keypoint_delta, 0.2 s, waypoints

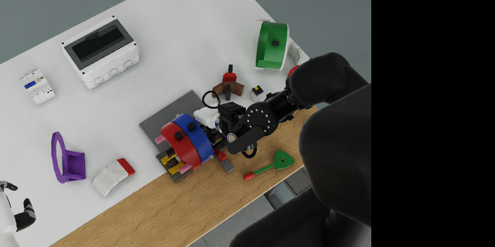R 46 1114 474, -49 74 -46, -59 11 80, 32, tips -112 113 152, -125 168 165, -106 114 121, -122 112 104, -143 110 95. L -343 882 246, 30 61 73, -66 -42 62, 27, tips 48 113 187, 51 175 197, 52 125 145, 71 130 131, 93 133 126. Camera 1173, 0 91 42, 100 0 0

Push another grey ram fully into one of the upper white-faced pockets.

R501492502505500494498501504t500500500i500500500 L500500500497498503503502497t500501500i500499500
